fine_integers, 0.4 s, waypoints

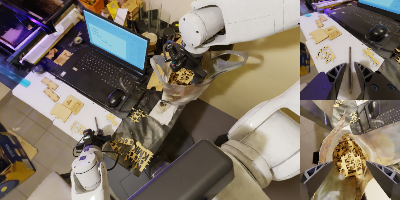R 284 -283 270, 0 0 -100, 100 0 0, 89. L 352 148 41, 61 -20 -77, -31 -95 0, 32. Camera 113 7 848, 26 -19 -95, -59 -81 0
28382,-28300,26965,-22137,-22232,5,8867,35151,14774,4133,28213,-4551,10259,3200

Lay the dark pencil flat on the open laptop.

28241,-27958,34235,-21966,-22379,32,8980,35414,14872,1315,28226,-4596,10256,3048
